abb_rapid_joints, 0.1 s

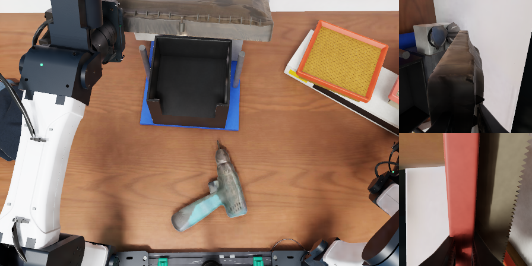R joints -42 88 25 54 -8 89, 322 -512 172, 81 -56 -15, -12 9 -99, 14. L joints -11 92 106 -49 -6 -93, 444 187 380, 82 -5 -57, 57 -4 82, 20. Camera 20 31 898, 35 -1 -94, -1 -100 1
T_ROB_R: MoveAbsJ [-42.0,88.2,25.4,54.4,-7.7,89.2], vmax, fine, tool0;
T_ROB_R: g_MoveTo 13.9;
T_ROB_L: MoveAbsJ [-11.5,91.6,106.1,-49.4,-5.5,-93.4], vmax, fine, tool0;
T_ROB_L: g_MoveTo 19.6;

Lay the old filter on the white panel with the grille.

T_ROB_R: MoveAbsJ [-43.1,97.7,24.9,64.1,-9.2,89.0], vmax, fine, tool0;
T_ROB_R: g_MoveTo 0.0;
T_ROB_L: MoveAbsJ [-11.1,91.3,105.1,-48.8,-4.5,-93.2], vmax, fine, tool0;
T_ROB_L: g_MoveTo 14.1;
